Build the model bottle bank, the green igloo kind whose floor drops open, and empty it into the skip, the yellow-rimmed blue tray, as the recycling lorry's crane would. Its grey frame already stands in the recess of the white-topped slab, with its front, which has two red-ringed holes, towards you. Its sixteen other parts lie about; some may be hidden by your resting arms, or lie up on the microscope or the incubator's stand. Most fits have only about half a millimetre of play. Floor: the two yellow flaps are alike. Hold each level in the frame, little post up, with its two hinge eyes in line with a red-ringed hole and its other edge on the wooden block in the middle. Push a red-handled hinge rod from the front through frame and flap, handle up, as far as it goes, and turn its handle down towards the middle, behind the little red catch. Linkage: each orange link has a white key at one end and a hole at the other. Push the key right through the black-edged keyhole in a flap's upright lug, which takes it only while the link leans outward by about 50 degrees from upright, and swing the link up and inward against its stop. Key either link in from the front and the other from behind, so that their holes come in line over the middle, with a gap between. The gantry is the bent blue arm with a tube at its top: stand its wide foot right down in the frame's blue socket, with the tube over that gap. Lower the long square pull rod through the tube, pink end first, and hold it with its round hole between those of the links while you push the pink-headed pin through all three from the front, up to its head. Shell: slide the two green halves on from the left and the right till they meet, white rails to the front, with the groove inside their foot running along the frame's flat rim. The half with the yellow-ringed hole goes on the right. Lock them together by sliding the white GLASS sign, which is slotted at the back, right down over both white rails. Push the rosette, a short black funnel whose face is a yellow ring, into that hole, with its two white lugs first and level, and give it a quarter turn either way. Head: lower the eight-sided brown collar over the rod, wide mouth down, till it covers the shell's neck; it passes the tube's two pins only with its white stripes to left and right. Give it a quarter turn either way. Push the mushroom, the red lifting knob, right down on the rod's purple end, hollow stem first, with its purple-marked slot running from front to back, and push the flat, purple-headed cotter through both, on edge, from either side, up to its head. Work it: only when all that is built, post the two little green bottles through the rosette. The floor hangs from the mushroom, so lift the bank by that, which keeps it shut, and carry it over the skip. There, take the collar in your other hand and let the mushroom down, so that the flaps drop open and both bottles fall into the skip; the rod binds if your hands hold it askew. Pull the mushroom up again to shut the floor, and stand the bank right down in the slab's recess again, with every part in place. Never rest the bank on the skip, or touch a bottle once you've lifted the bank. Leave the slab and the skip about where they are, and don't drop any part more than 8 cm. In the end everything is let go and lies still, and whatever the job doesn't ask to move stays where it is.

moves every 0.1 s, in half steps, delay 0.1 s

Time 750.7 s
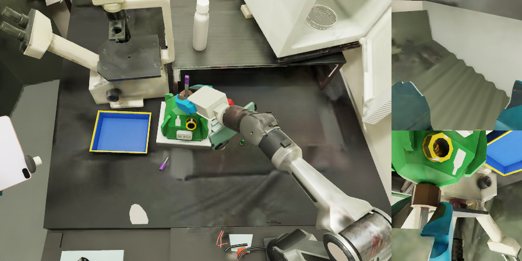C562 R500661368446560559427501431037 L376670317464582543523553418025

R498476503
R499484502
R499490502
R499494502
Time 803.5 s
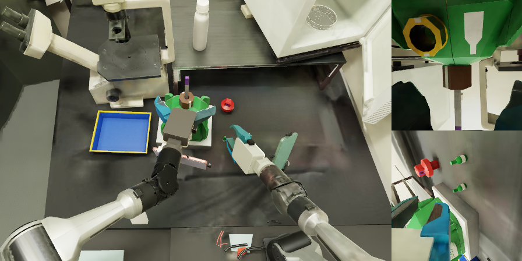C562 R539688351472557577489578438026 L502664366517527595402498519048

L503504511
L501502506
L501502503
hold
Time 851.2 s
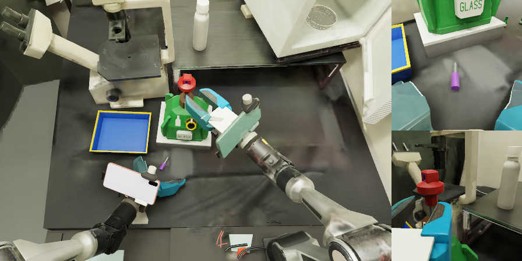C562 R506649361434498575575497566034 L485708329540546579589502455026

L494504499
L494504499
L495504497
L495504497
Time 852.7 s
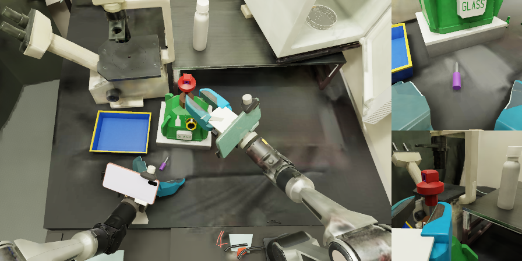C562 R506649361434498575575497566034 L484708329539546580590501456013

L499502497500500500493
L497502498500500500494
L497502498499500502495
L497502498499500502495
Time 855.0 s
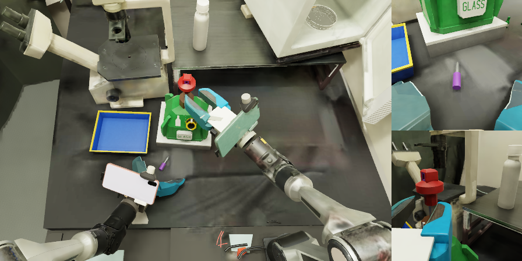C562 R505650362434498575575498566033 L484707329539546580590501456010

R488496516 L519458493496506495500
R488498512 L541440487497512486500
R490498513 L557428483497518482500
R492500509 L550442488498516485500
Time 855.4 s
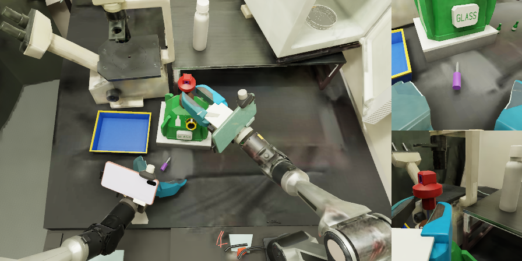C562 R503649364433498574574498567033 L487702327544546578588497452010

R494500510 L543438484498516487500
R494500510 L540428480498516487500
R493500512 L542416474500518488500
R494500510 L532432482501514491500
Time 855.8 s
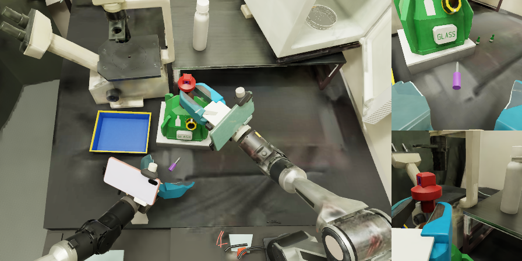C562 R502649366433497574574498567033 L494692324554543572583490444010

R494502510 L523430479500514496500
R494502510 L513424475501514498500
R493502512 L511410471501514498500
R495502511 L506428478501510498500
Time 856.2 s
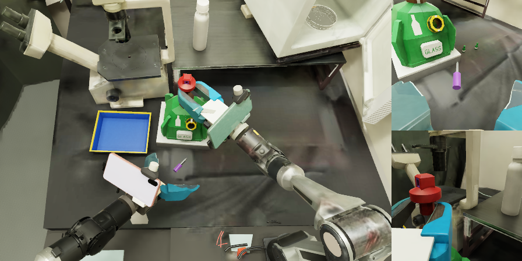C562 R501649367433497574574498567033 L498682320561542568577488438010

R498502508 L494428480502508501500
R500502504 L481424477501506506500
R501502503 L474412474503506507500
R501504503 L479430480502502504500
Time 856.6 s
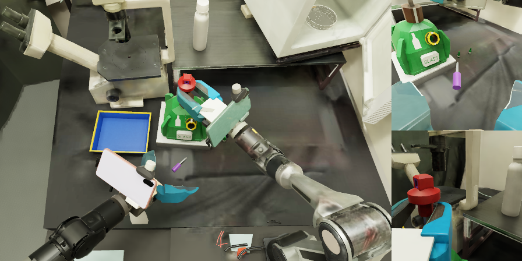C562 R500649368433497574574498567033 L496671316562543565575491435010

R501502503 L469434486503498507500
R501502503 L457434490501492510500
L447422491500490512500
R501502503 L459436494500492507500
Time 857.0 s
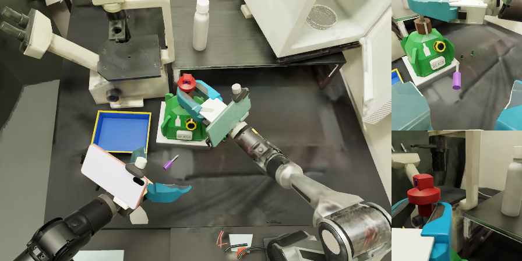C562 R500649368433497574574498567033 L491661315559545567577495436010

R501502503 L461438499499488506500
L455436505496482507500
L446424511496476507500
L459442510497482505500
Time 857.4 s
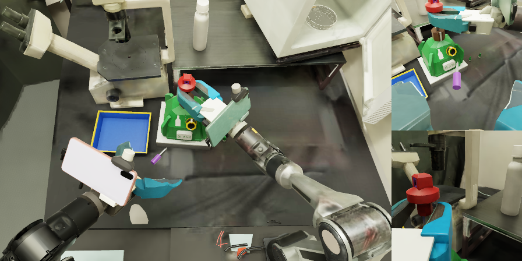C562 R500649368433498574574498567033 L483650315551548571582497443010

L472450527495476504500
L483452543491470506500
L487454544492470505500
L503458553496468502500
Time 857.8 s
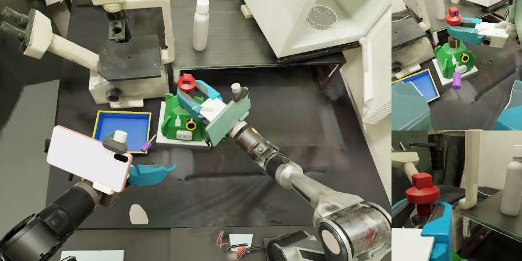C562 R500649368433498574574498567033 L479641320540551576589499454010

L522472560499468502500
L531476564502466501500
L542482566507468500500
L547488564513470498500
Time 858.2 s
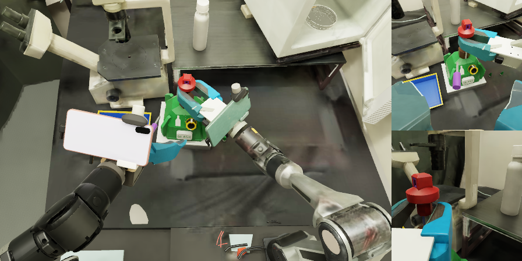C562 R500649368433498574574498567033 L484638330525553581595501470010

L550486564515472498500
L536486545512480496500
L533486539514484497500
L529486532517486496500
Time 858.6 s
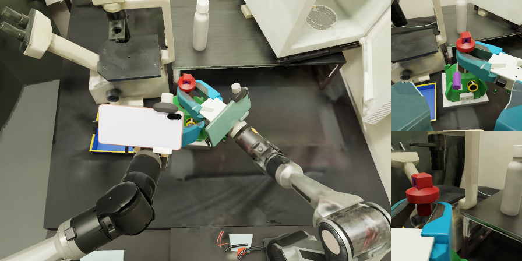C562 R500649368433498574574498567033 L492639340514547587598502483010

L532486532517488496500
L530488528517490496500
L523486524514490497500
L521484520512492496500
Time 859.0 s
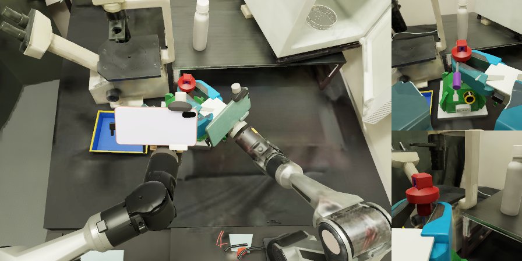C562 R500649368433498574574498567033 L498639345509540591599502489010

L517484515509494496500
L511484509507496497500
L505486510507496497500
L502488513
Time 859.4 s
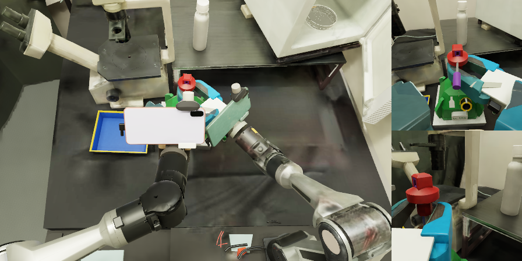C562 R500649368433498574574498567033 L500639347508537593600502491010

L502490515
L499492516
L498490511
L496488507
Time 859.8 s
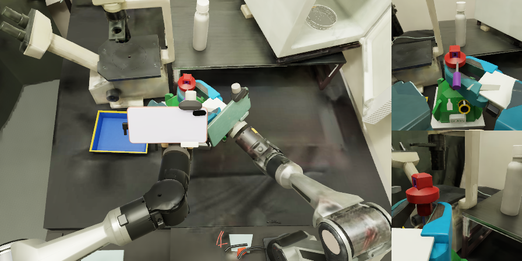C562 R500649368433498574574498567033 L502640349508536593600502491010

L497486505
L495486504
L495486504
L495486504
L495486504
L495486504
L495488504
L496492502
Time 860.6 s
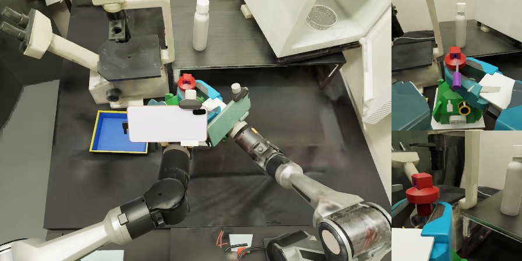C562 R500649368433498574574498567033 L502639349508535593600501491010

L496496502
hold
hold
R500500500502500501494
R500500500502500501494
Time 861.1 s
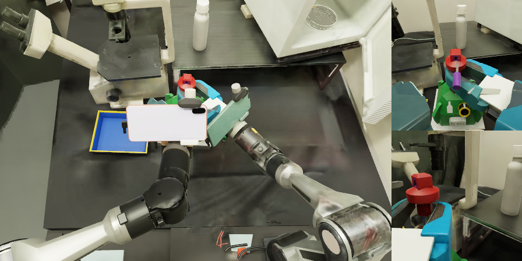C562 R500649368433498574574498567032 L501638349508534594600501491010

R500500500500498500488
R498502499500498500488
R497502498500498500488
R498502499499500502489
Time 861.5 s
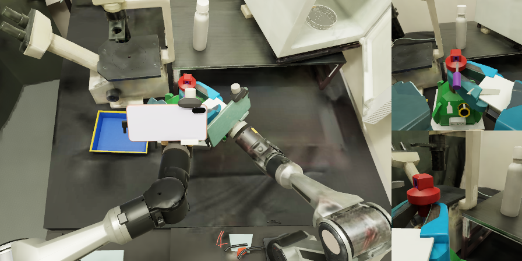C562 R500649368433498574574497567019 L502638350508534594600501491010

R498502499499500502494
R500502500499500502494
R502502501499500502494
R502502501499500502504
